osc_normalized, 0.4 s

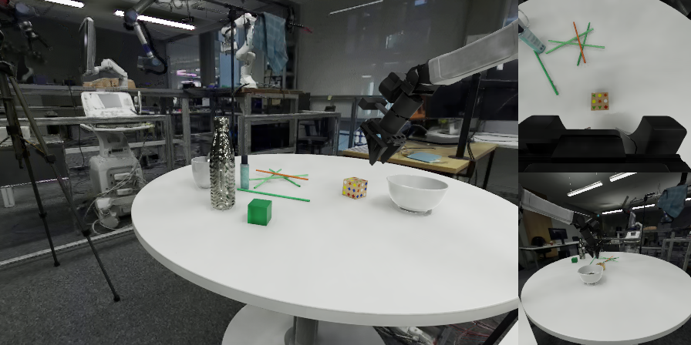R 477 -100 129, 57 -1 -82, -3 -100 0, 48. Camera 6 623 300, 81 -52 -26, -54 -84 2

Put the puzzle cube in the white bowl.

[0.034, 0.029, -0.080, 0.009, 0.001, 0.010, -0.99]
